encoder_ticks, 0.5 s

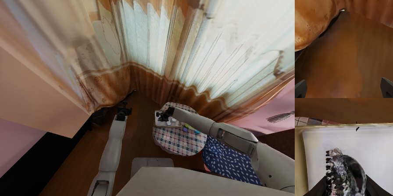R joints -41 -33 79 69 -7 -22 44, 534 -90 82, 0 35 -94, 100 -2 0, 43. L joints -6 10 -1 -96 -1 41 1, 588 289 218, 76 7 -65, -5 -99 -17, 89. Torso joints -275. Base. Camera 162 60 966, 60 1 -80, 1 -100 0
1586,1672,2950,2832,1972,1796,2549,43,1978,2159,2039,952,2037,2515,2061,89,-275,0,0,2048

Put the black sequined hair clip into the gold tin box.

1600,1699,2943,2770,1982,1827,2544,0,1978,2159,2039,952,2037,2515,2061,90,-275,0,0,2048
